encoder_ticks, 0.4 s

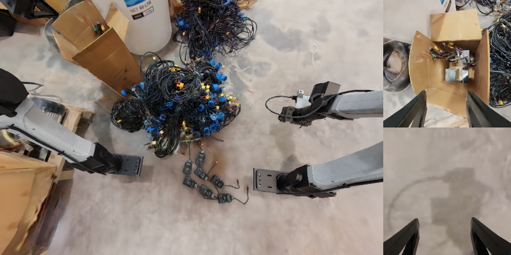R joints -17 112 41 -8 1 -9, 286 -412 100, 17 -6 -98, -14 -99 4, 62. L joints 25 116 133 -80 18 65, 435 473 466, 52 -10 -85, -61 -74 -29, 50. Camera 49 -2 738, 23 7 -97, 10 -99 -4
1858,3323,2513,1952,2056,1947,62,2335,3363,3562,1133,2258,2785,50

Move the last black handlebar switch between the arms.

1755,3407,2655,1906,2019,1815,63,2335,3363,3562,1133,2258,2785,50
